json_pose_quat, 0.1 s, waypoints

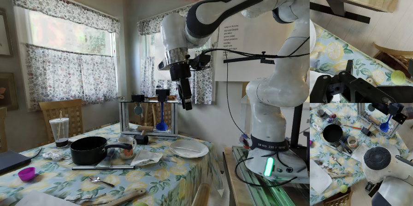R 313 151 310, -21 9 -97, -23 96 14, 88. Camera 262 710 423, 30 -94 -16, -95 -30 -2
{"arm": {"position": [0.313, 0.151, 0.310], "rotation": [0.101, 0.120, -0.986, -0.058], "gripper": 0.088}}

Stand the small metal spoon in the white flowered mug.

{"arm": {"position": [0.327, 0.155, 0.306], "gripper": 0.049}}
